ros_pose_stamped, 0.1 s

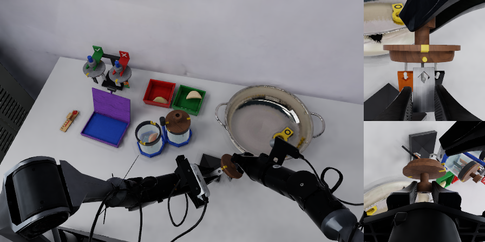R 298 -114 114, 47 49 -74, 2 83 56, 26. L 249 -46 92, 49 -77 -40, -83 -56 5, 17. Camera 22 -10 796, 47 10 -88, 20 -98 0
right_pose: {position: {x: 0.2975, y: -0.1144, z: 0.1144}, orientation: {x: 0.080, y: 0.928, z: 0.281, w: 0.230}}
right_gripper: {position: 0.0258}
left_pose: {position: {x: 0.2488, y: -0.0462, z: 0.0916}, orientation: {x: 0.746, y: -0.382, z: 0.470, w: 0.277}}
left_gripper: {position: 0.0171}

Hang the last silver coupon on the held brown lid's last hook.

right_pose: {position: {x: 0.2977, y: -0.1145, z: 0.1144}, orientation: {x: 0.080, y: 0.928, z: 0.281, w: 0.230}}
right_gripper: {position: 0.0000}
left_pose: {position: {x: 0.2500, y: -0.0481, z: 0.0847}, orientation: {x: 0.746, y: -0.383, z: 0.467, w: 0.279}}
left_gripper: {position: 0.0104}
